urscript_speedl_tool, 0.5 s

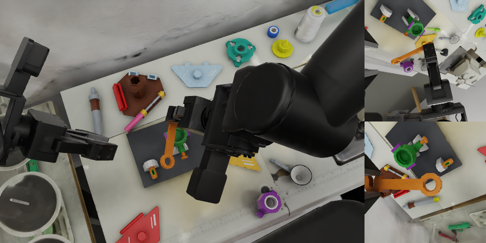R -8 588 224, -48 81 33, -84 -53 10, 23. L -131 519 146, 77 64 -1, 54 -66 -52, 31. Camera 799, 0 94 35, 100 0 0

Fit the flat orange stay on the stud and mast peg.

speedl(in_tool([0.000, 0.000, 0.000, 0.00, 0.00, 0.00]), a=5) # right
rq_move(254) # right
speedl(in_tool([0.065, -0.027, 0.131, -0.26, -0.06, -0.80]), a=5) # left
rq_move(184) # left
